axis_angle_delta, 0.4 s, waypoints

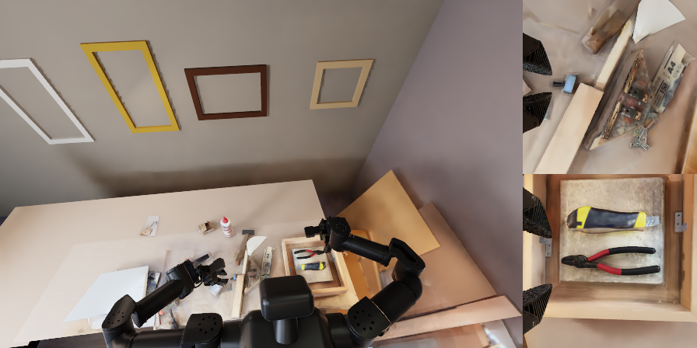R 414 -301 169, 0 -4 -100, 100 2 -1, 56. L 313 259 72, 15 -46 -87, -95 -31 -1, 22. Camera -49 58 1336, 66 -3 -75, -7 -100 -2

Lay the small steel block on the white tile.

right position: 0.0 0.0 0.0; rotation: -0.17 0.33 -0.93 0.1; gripper: 5.6
left position: -0.4 1.3 -0.6; rotation: -0.30 0.09 0.95 2.1; gripper: 2.2
